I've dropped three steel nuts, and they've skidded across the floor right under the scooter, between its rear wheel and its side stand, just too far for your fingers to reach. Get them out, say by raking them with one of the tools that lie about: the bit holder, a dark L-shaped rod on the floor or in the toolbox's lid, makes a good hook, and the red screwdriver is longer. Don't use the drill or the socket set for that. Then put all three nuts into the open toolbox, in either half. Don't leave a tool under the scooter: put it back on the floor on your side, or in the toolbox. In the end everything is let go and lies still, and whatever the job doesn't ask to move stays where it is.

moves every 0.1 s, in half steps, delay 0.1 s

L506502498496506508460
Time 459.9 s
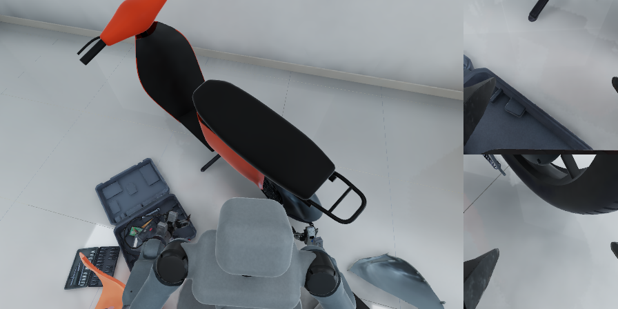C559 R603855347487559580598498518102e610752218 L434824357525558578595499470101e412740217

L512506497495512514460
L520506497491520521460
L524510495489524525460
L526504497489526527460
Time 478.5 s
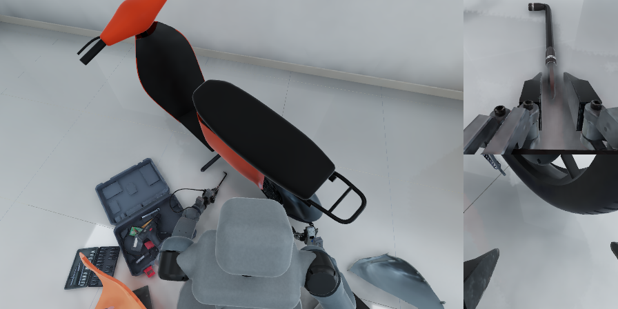C559 R603855347487559580598498518102e610752218 L477876411545547576586500449020e436781286

L496508494
L496508494
L496508494
L496508494
L496508494
L496508494
L496506494498500502479
L496508494498500502479
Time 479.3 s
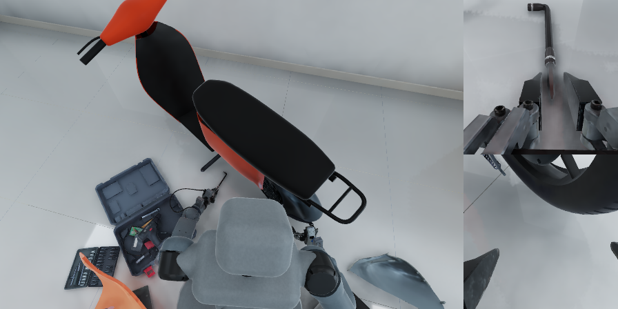C559 R603855347487559580598498518102e610752218 L477876411545547576586500449017e436781286

L500506494498500500487
L502506494498500500495
L502506494498500500495
L502506494498500500495
L502490494
L502474494
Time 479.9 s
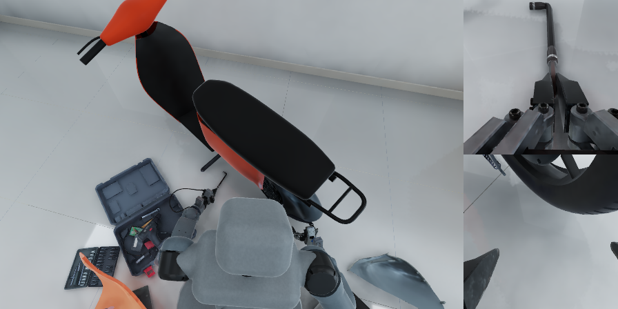C559 R603855347487559580598498518102e610752218 L476876411544548576586500450006e436781286

L520464503500504500495
L543458518502506500495
L564466526504508498495
L570478528504508498495
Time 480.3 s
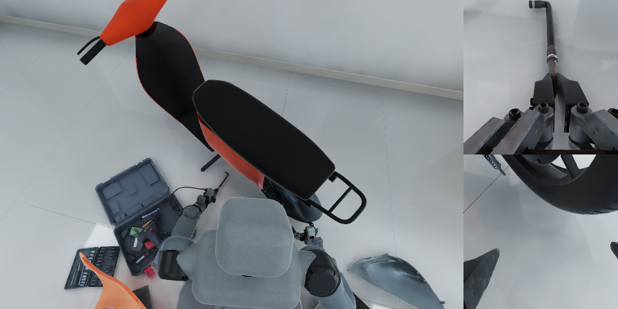C559 R603855347487559580598498518102e610752218 L480873410545551573585500447006e434781284

L574486526502510498495
L569490524502510500495
L569490524502510500495
L571490524502508498495e516496541
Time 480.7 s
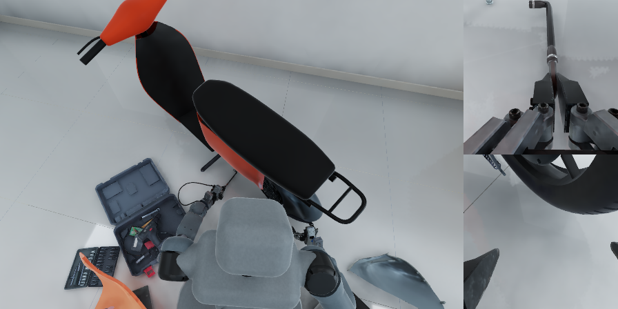C559 R603855347487559580598498518102e610752218 L492872414550550571582500442006e438781288

L571488524502508498495e516496543
L571490522502510500495
L569490524502510500495
L569490524500510500495
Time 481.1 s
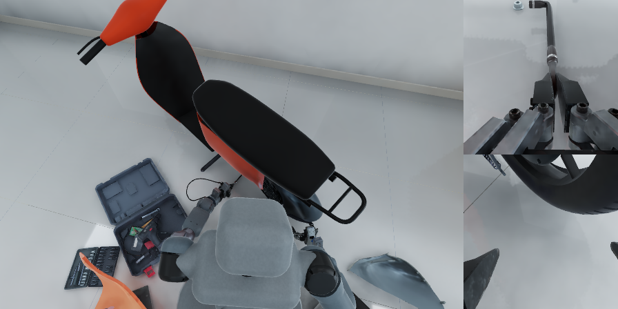C559 R603855347487559580598498518102e610752218 L507871418554551567578500437006e443781297

L569490524500510498495
L567488524502508498495
L545490517
L537492514502504500495e506490530
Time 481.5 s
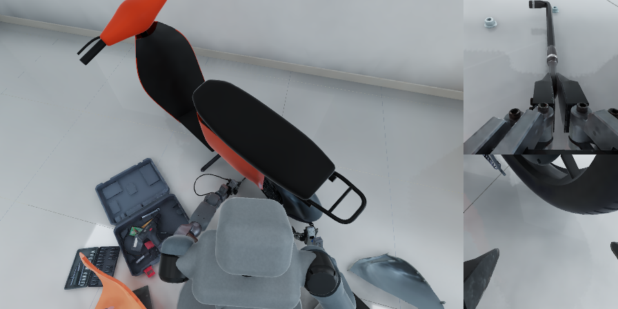C559 R603855347487559580598498518102e610752218 L519871421558551564574500433006e450779304

L533494514502504500495e506488534
L535492514502506500495
L529490512502504498495
L527490509
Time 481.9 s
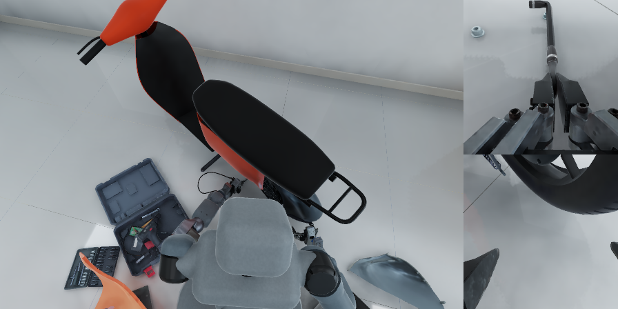C559 R603855347487559580598498518102e610752218 L524871423559551562572500431006e452778309

L521490509
L520490507500502500495
L523490509502504500495e501492520
L525488511e503490524
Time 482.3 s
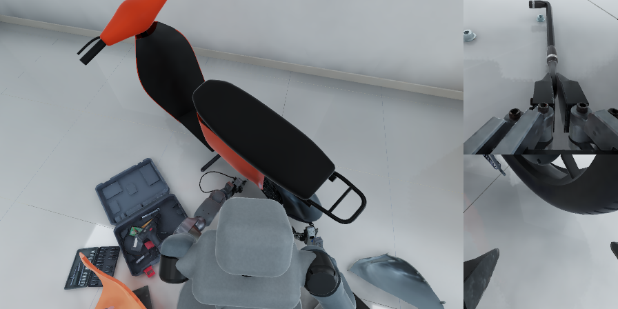C559 R603855347487559580598498518102e610752218 L527871423560552561571500430006e454777311

L521490511
L512492507
L512490505
L510490505
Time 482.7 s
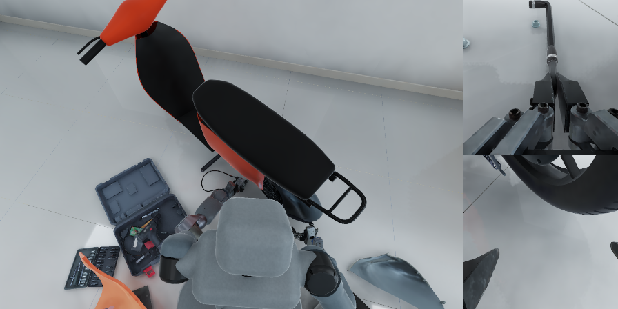C559 R603855347487559580598498518102e610752218 L529871424561552561571500429006e454776314

L508490506
L508490506
L506492504
L504494504
L502496502
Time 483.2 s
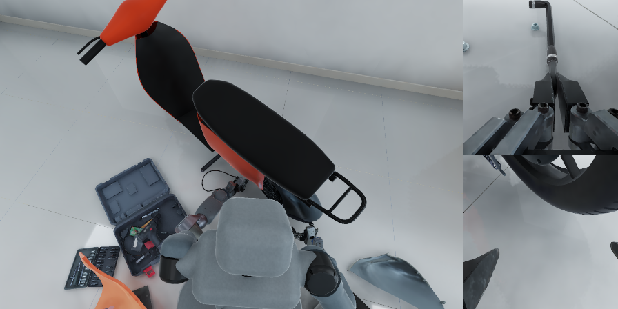C559 R603855347487559580598498518102e610752218 L530871424561551561571501429006e455776314

L502496502
hold
hold
hold
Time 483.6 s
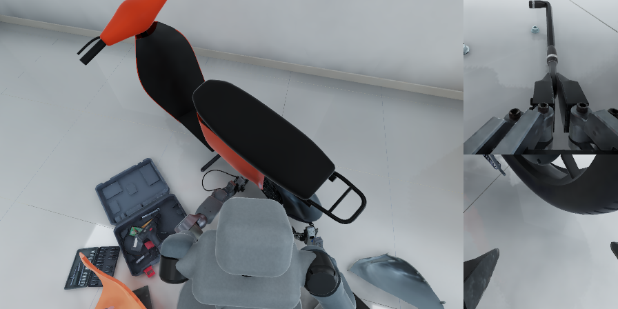C559 R603855347487559580598498518102e610752218 L531870425561551561570501429006e455776314

hold
L502510504494502504495
L505518510488502509495
L494514508492500508495
L484510501496500506495
L471514490
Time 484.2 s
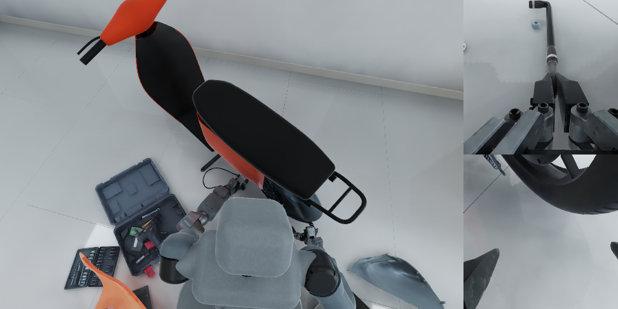C559 R603855347487559580598498518102e610752218 L531872426559556558570500429006e456775317

L465512488
L459508478
L452506473e445504479
L444504469e437502476
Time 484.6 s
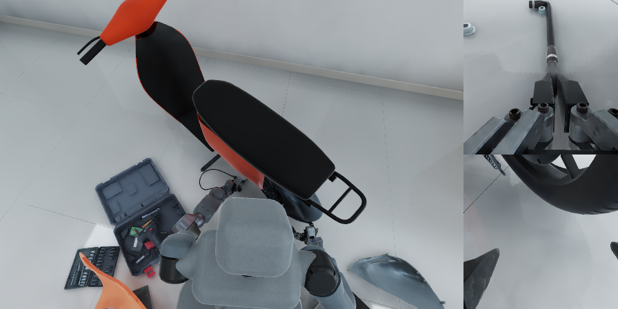C559 R603855347487559580598498518102e610752218 L524873423558557558571500429006e450776314

L444504465
L444504461
L444504461
L442504463
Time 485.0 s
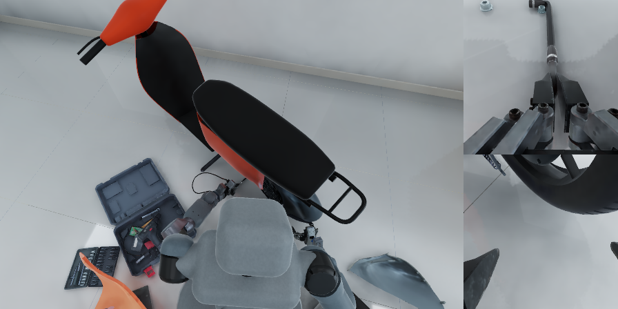C559 R603855347487559580598498518102e610752218 L513874417558557558570500429006e439776308

L442504465
L440504465
L440504463
L440504463
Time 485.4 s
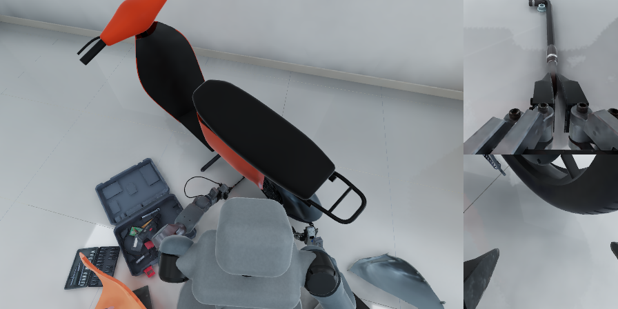C559 R603855347487559580598498518102e610752218 L501874411558557558570500429006e430775302

L442504465498500502495
L440504465
L440504465
L440504463
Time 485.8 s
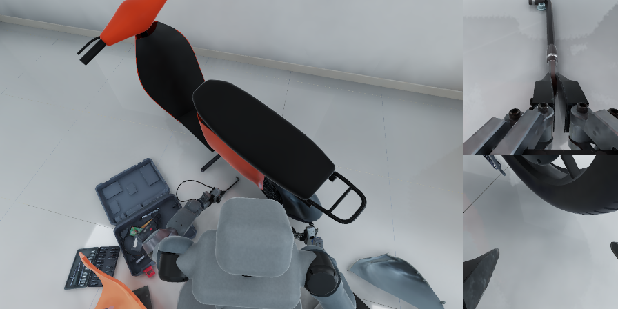C559 R603855347487559580598498518102e610752218 L492874405558558557570500429006e422774296

L440504463
L446504467
L450504471
L463504478
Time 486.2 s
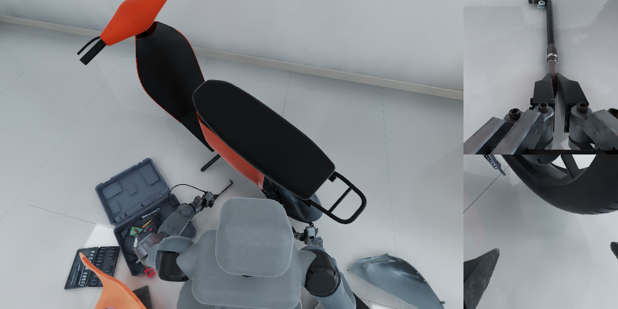C559 R603855347487559580598498518102e610752218 L479875398558558557570500429006e415771291

L469504482
L486486493
L496472502
L519466523500498500495
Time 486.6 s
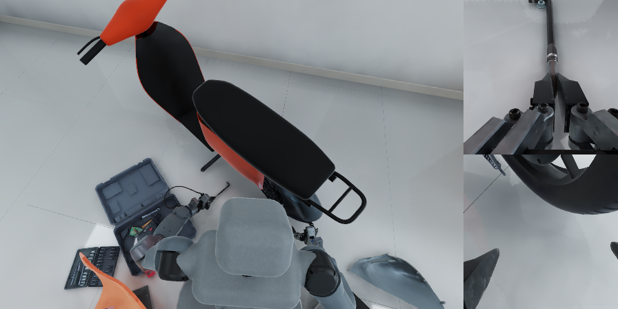C559 R603855347487559580598498518102e610752218 L475874395558559557570500429006e412770289

L534472536500496500495
L545482548502494498495e533520512
L549490551502492498495e545524517
L545500552500490500495
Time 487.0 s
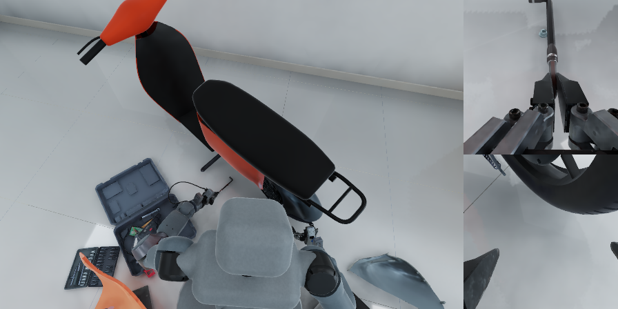C559 R603855347487559580598498518102e610752218 L481870401556558558572500430006e414770290

L539502552500492500495
L543500552500492500495
L541504548500492500495
L545504546500492500495
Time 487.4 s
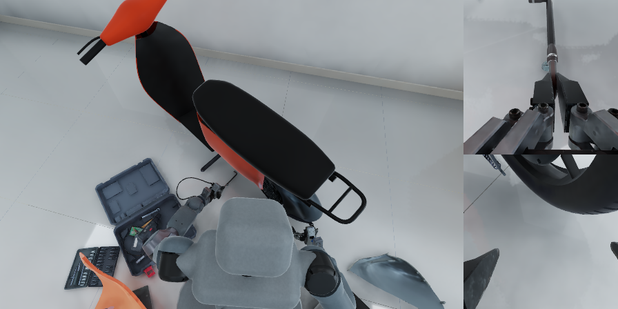C559 R603855347487559580598498518102e610752218 L490869412553558562576500435006e423774295

L541504548500492502495
L543502550500492500495
L539504546500494500495
L522506529
